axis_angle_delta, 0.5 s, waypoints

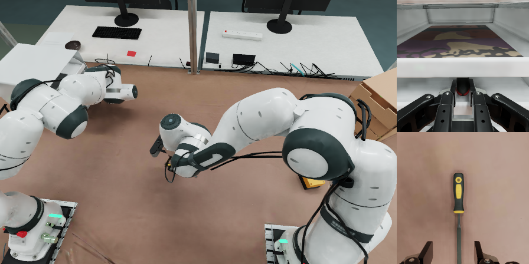R 278 -16 73, 0 0 -100, 95 -33 0, 50. L 647 597 88, 8 97 -24, 100 -8 -1, 21. Camera -112 -145 989, 53 6 -84, 10 -100 0

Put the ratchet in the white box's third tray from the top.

right position: 0.0 -0.2 0.1; rotation: 0.22 0.09 -0.97 0.7; gripper: 5.0
left position: -0.9 0.2 0.2; rotation: -0.77 -0.06 -0.64 1.4; gripper: 0.0
